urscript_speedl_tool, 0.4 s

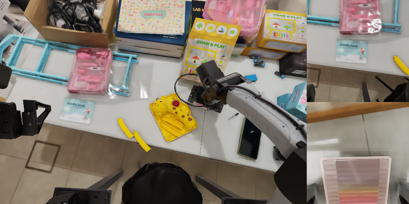R 213 646 193, 5 99 12, 92 0 -38, 86. L -291 347 89, 1 88 48, 100 2 -5, 98. Camera 659, 1 96 28, 100 -1 0

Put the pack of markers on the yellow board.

speedl(in_tool([0.001, -0.001, 0.000, 0.00, 0.00, 0.00]), a=5) # right
rq_move(195) # right
speedl(in_tool([0.000, 0.000, 0.000, 0.00, 0.00, 0.00]), a=5) # left
rq_move(0) # left
